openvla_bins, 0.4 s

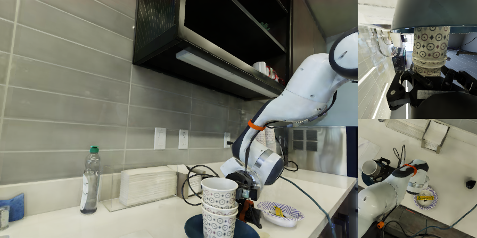R 96 171 424, -61 -22 -76, 78 0 -63, 83. Camera 295, 6 -99 8

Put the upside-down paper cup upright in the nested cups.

131 132 132 180 127 85 255
